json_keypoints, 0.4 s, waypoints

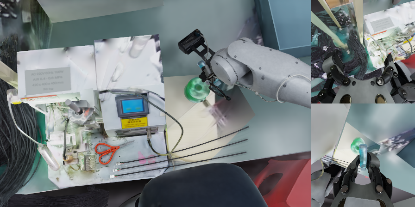R 471 -165 170, 19 12 -97, 50 -86 0, 20. L 354 454 360, 76 -31 -57, -37 -93 1, 121. Camera 186 39 1286, 19 -3 -98, -16 -99 0
{"right": {"points": [448.0, -179.0, 287.2, 460.9, -148.1, 170.3, 480.8, -182.2, 170.2]}, "left": {"points": [262.9, 490.7, 428.0, 328.7, 388.6, 360.1, 380.2, 519.4, 359.1]}}

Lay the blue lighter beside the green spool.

{"right": {"points": [445.4, -245.3, 181.9, 460.5, -221.9, 64.8, 471.7, -238.5, 64.6]}}
